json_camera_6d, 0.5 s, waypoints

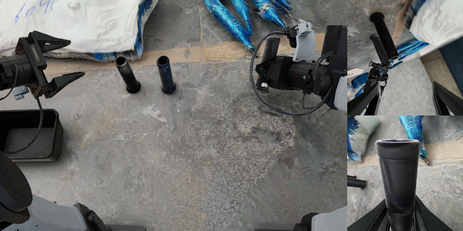R 213 -108 698, -48 -27 83, 87 -2 49, 30. L -213 -115 625, 73 -30 62, -40 -92 2, 70. Camera 690, -8 -40 -91
{"right": {"position": [0.213, -0.108, 0.698], "rotation": [0.117, -0.962, -0.247, 0.869, -0.021, 0.494], "gripper": 0.030}, "left": {"position": [-0.213, -0.115, 0.625], "rotation": [-0.558, 0.261, 0.787, -0.399, -0.917, 0.021], "gripper": 0.070}}

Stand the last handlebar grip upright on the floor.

{"right": {"position": [0.128, -0.127, 0.661], "rotation": [-0.105, -0.653, -0.750, 0.580, -0.653, 0.487], "gripper": 0.015}, "left": {"position": [-0.213, -0.115, 0.625], "rotation": [-0.559, 0.261, 0.787, -0.399, -0.917, 0.021], "gripper": 0.070}}
